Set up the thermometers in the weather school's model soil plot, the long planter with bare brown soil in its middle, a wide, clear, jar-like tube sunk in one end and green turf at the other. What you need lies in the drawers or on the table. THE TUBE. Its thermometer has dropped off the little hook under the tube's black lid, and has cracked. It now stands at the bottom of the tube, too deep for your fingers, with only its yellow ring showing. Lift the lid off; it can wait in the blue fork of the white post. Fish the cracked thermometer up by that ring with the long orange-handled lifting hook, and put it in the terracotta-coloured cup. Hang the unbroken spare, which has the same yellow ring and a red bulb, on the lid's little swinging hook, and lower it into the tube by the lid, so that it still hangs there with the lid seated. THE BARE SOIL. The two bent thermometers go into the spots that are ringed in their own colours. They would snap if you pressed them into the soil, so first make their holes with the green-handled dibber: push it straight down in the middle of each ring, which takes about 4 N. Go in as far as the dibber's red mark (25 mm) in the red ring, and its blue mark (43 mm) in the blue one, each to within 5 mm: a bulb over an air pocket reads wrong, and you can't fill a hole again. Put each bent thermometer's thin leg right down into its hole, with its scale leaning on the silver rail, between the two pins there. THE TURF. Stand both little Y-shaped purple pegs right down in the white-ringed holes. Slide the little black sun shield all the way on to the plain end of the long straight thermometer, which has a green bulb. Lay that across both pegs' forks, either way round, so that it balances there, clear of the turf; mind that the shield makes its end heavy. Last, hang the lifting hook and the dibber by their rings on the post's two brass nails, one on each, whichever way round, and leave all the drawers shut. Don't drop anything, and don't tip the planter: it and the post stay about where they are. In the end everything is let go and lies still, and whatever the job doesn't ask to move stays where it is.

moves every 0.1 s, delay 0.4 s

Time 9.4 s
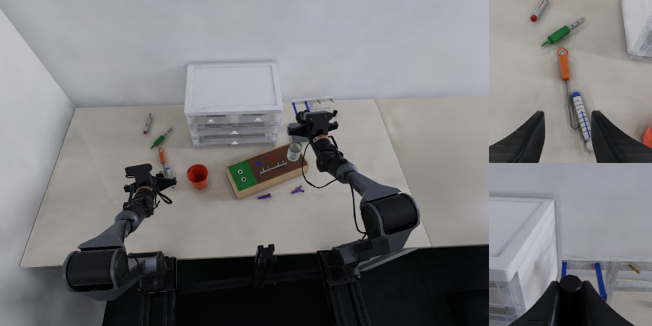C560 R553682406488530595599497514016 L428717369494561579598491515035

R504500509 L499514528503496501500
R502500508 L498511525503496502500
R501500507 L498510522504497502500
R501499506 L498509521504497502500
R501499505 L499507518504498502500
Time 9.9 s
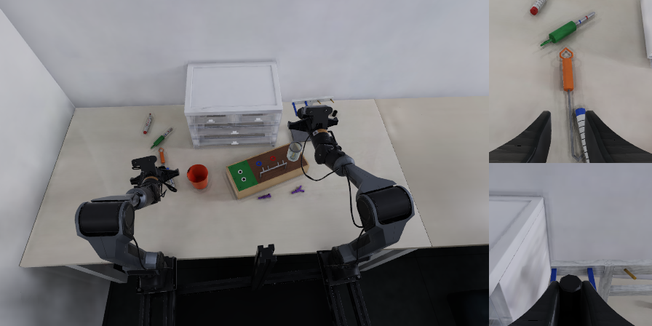C560 R554683411491532594599497510016 L426726380490563577598491520025

R501498505 L499505516503498502500
R501499504 L500503514503498502500
R501499504 L500503513503498502500
R501499503 L500502512503499502500
R501498503 L499502511503499501500
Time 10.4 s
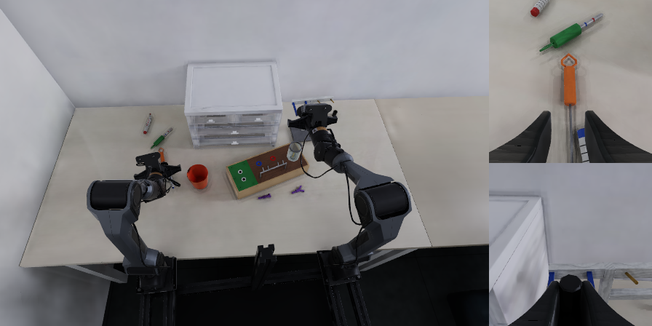C560 R554683413492532594599497510016 L425732387486562577597493523025

R501498503 L499502511503499501500
R501497503 L500500509
R502498502 L500498507
R502498502 L500497505
R502498501 L500497504
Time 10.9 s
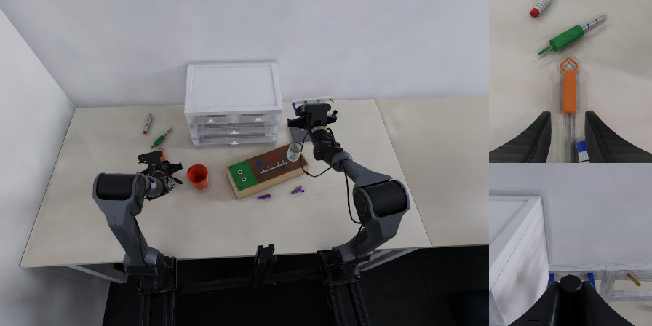C560 R554684415492532594599497510016 L425734391483561578597495525025

R501498501 L501497504
R501498501 L500497504
R501498501 L501497504
R501498501 L500498504
R501497501 L500497504
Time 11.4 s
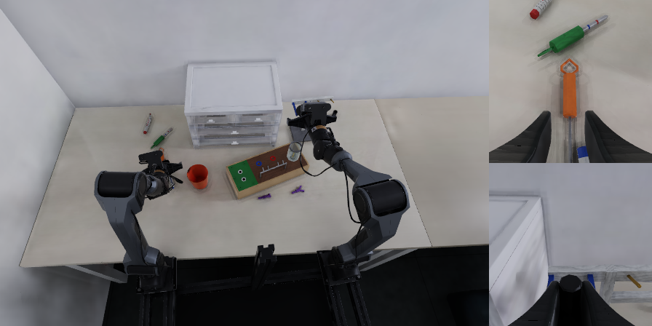C560 R554684415492532594599497510016 L425735392483560578597495525025

R501497501 L500497504
R501498501 L500497504
R501498501 L500497504
R501498501 L500497504
R501498500 L500498504
R501498500 L500499503
R501498500 L501499501
R501498501
R501498500
R501498500
R501498500
R501499507499501500500
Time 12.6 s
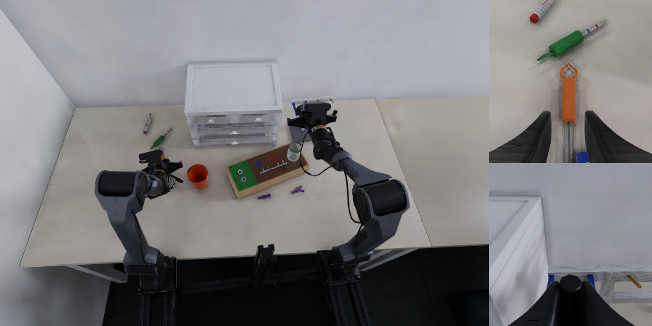C560 R554684415492532594599497510016 L425735393482559579597495525025

R501501514497501500500
R502501512
R502503512497501500500
R502503512497500500500
R502503512497500500500
R502504509
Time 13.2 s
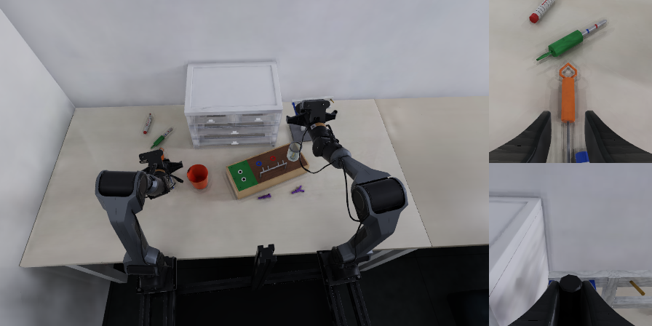C560 R554683418492533594599497510016 L425735393482559579597495525025

R502506506
R501506504498501500500
R501506503
R501506502
R500506501
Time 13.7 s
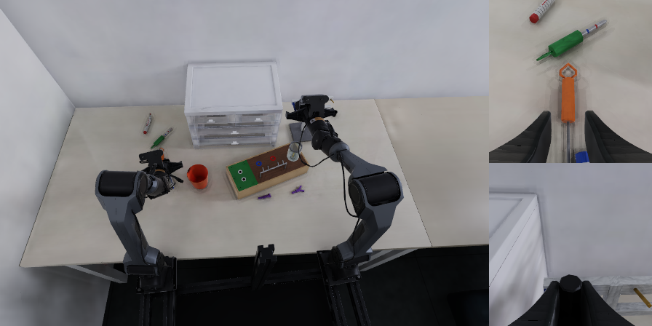C560 R554685422492536593599497510016 L425735393482559579597495525025

R500504500
hold
hold
hold
R500500500501500500514
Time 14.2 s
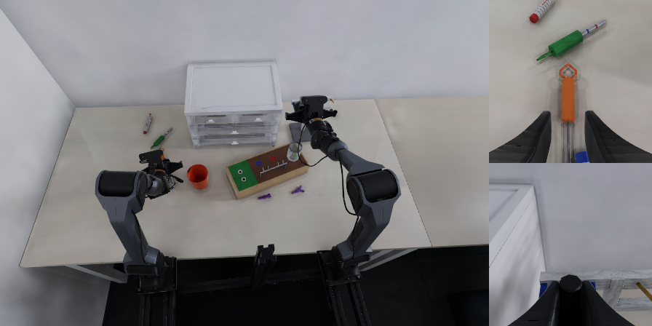C560 R554688423493539592600497509016 L425735393482559579597495525025

R500500500501500500512
R500500500500500500507
hold
R500502499
R500502499
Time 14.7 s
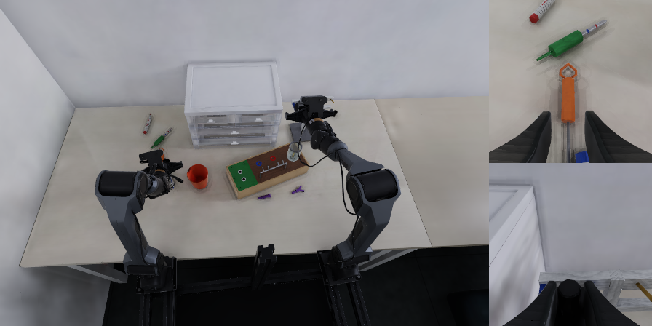C560 R554688423493538592600498509023 L425735393482559579597495525025

R499502499
R500502499
R500502499
R500502499
R500502500
R499502499
R500502499
R500502499
R500502499
R500502500 L499507506
R500502500 L498512510
R499502499 L497514512
R500502499 L497515510
R500502500 L497514509
R500502500 L497512508
R500502499 L497509505
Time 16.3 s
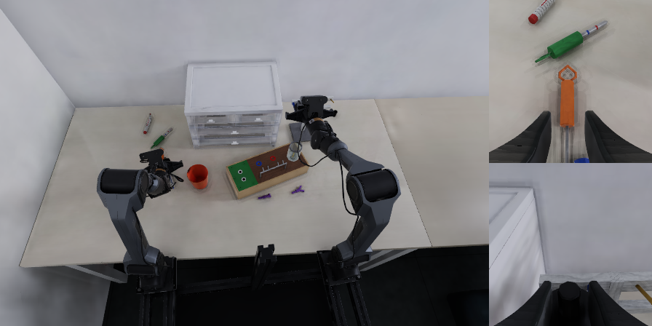C560 R554687423493537593600498509027 L425736394482559579597495526025

R500502499 L497509504
R500502500 L497509504
R500502500 L497510505
R500502499 L497510506
R500502499 L497508504
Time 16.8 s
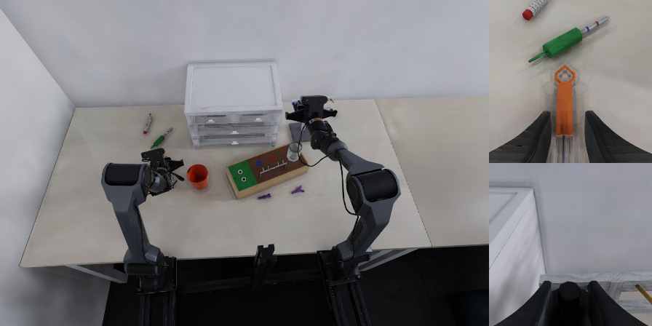C560 R554687423493537593600498509027 L424740398482559579597495525025

R500502500 L498506502
L498504500
L498504500
R500502499 L498504500
L498504500
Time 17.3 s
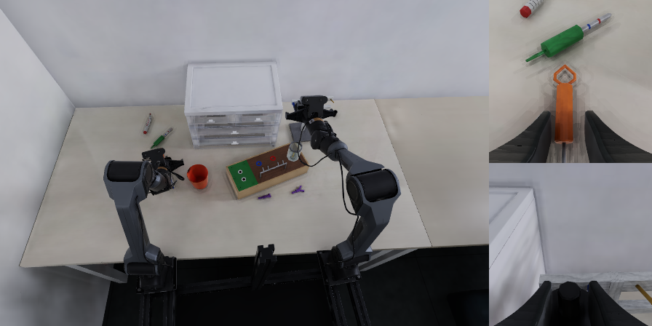C560 R554687423493537593600498509027 L424742399482559579597495525025

L498504500
L498504500
L499503500
hold
hold
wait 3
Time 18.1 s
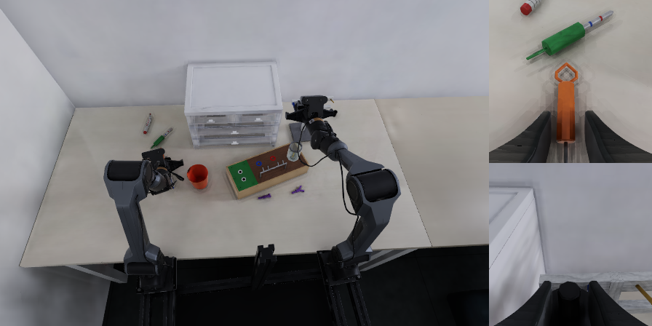C560 R554687423493537593600498509027 L424743399482559579597495525025

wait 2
L500501500500500500495
L500501500500500500495
L500500500500500500490
L499499500500500500490
L500500500500500500492
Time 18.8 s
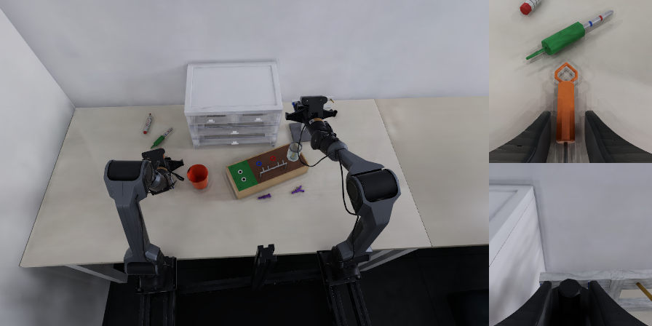C560 R554688423493538592600498509027 L424743399482559579597495525024

L500499500500500500493
L500499500500500500495
L500499500500500500495
R500493490 L500487500500501500505
R501487479 L500474500
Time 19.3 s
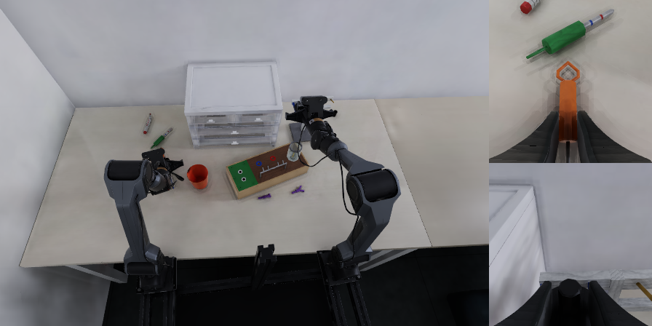C560 R554688423493538592600498509027 L423743399482559579597495525013

R499483472500499501500 L504462499503503502500
R496480471500499503500 L507458497505505505500
R495484478500499503500 L506467496504504505500
R489490484497498507500 L509468493505506506500
R483495488495497511500 L512466493506507507500
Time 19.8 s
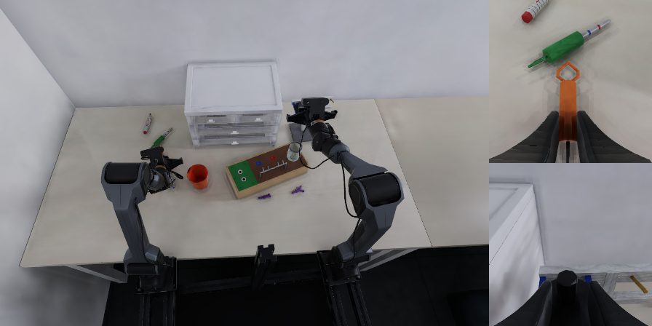C560 R555686419493539592600497509027 L424738400483558580597494525013

R478497488493496514500 L514461493508508508500
R483496492495497511500 L511471495506506507500
R482494492496497510500 L511470495507506507500
R480491493496497511500 L511466495509506507500
R477490492494497513500 L513458495511507508500
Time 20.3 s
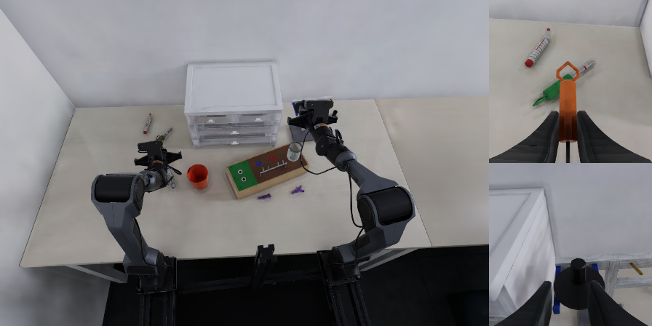C560 R553682411488542590599506510027 L426722400485548586598500518013

R482491494496498510500 L510468496509505506500
R482492493495498511500 L511469495509505507500
R479492493494498512500 L514466494510506508500
R476491491493498514500 L516460494511507509500
R473491490491498515500 L522459494512508510500
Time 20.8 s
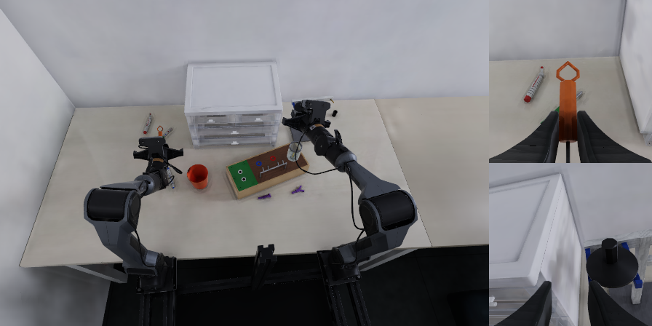C560 R546682408479548585597522512027 L430708399488537592599507510014

R472491489490498516500 L527462493511509511500
R475491490490499514500 L527468493510509511500
R475492489490498512505 L531475491509510511500
R473492489489498513505 L536480490508511511500
R475492489490498511500 L536485490506511511500
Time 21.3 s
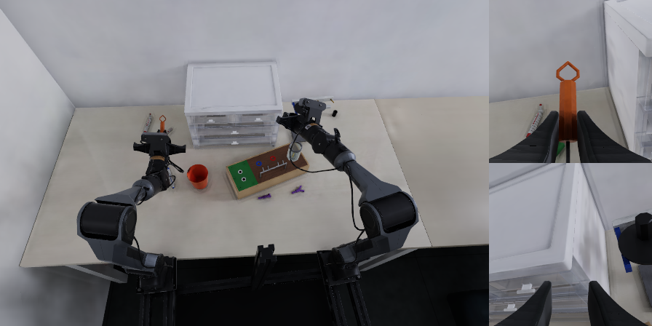C560 R539681404469554578592539510027 L436694398493522597599516503014

R475492489489499511500 L539491490505512511500
R475494489487500511500 L541497489504512511500
R474495490487500510500 L544499489504513511500
R474498490487499509500 L545504489503513512500
R475499490486500508500 L545508490502513512500
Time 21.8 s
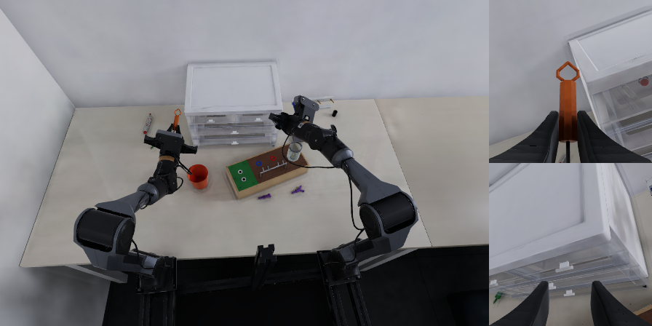C560 R530680400458560568583555503032 L450686395505512599595531491014

R475500489486500508500 L546510490502513512500
R482499493490500506500 L532506493502509508500
R482499493490500504500 L533504493503508508500
R479499492488500505500 L537503493504509508500
R477498491487501506500 L541504492504510509500
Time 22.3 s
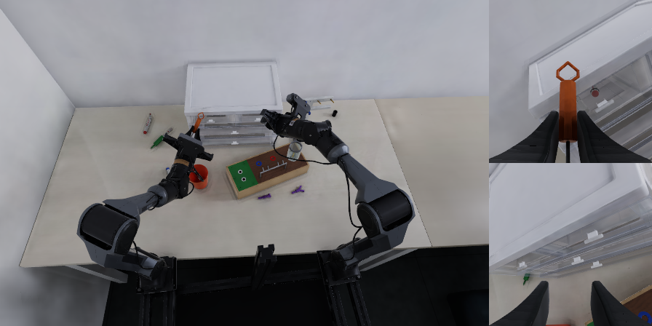C560 R520678395449565556575566491032 L467687392521510597586544476014

R481500492490500504500 L532504493503508507500
R484500493491500503500 L527503494503507506500
R486500494492501502500 L524502495503506505500
R487499495492501502500 L523502495504505505500
R488499496493501501500 L521501495503505505500
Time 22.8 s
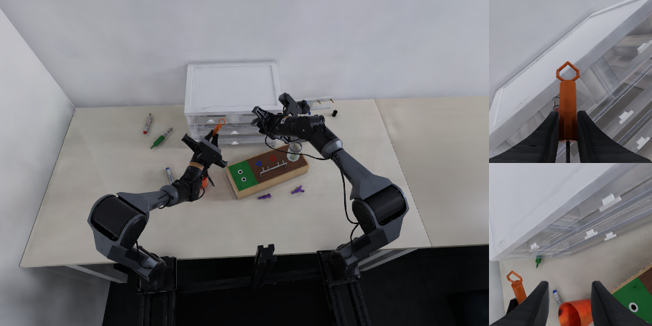C560 R513677392444570545570569479032 L481690389534511594577555466014

R490500497495500501500 L518500496503504504500
R492500498496500500500 L514500497502503503500
R493500498497500500500 L513501497502503502500
R493500498497500500500 L511501497502503502500
R494500499497500500500 L511500497502503502500
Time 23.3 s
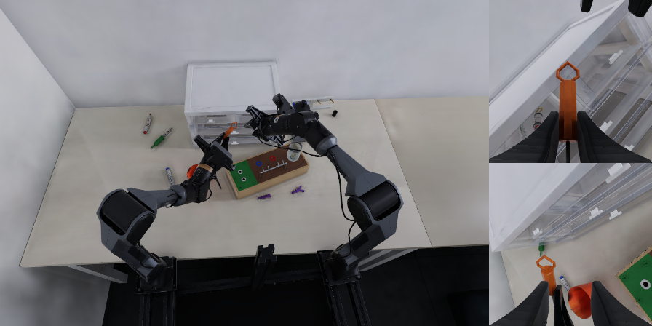C560 R508677389443572538567568471032 L490692387540511591570560462014

R494500499497500500500 L512500497502503503500
R496500500 L510499497502502502500
R497500500 L507499498
R498500500 L504499498
R498500501 L503499499
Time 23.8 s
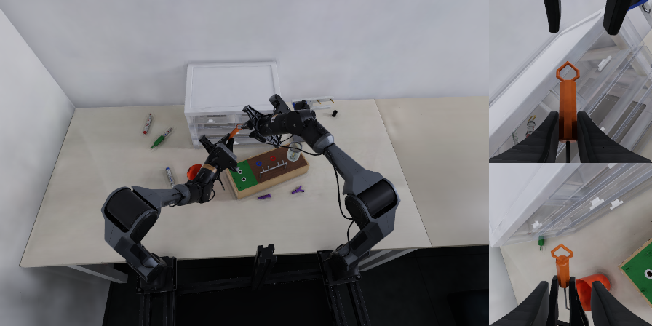C560 R505677388442574535566567467032 L494693387542511590567563461014

L502498499
L503499499
L502499499
L502499499
L502499499
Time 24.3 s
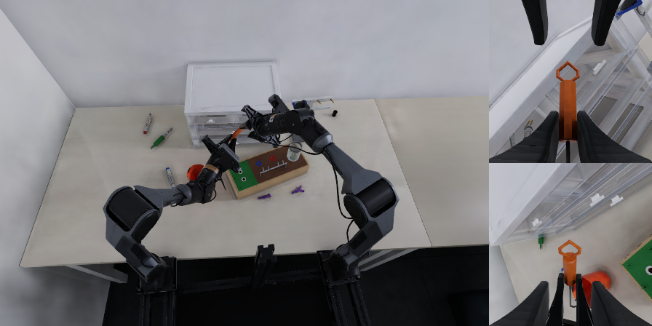C560 R505677388442574534566567466032 L495693387544510589566564460014

L502499499
L502498499
L502499499
hold
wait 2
R495507504
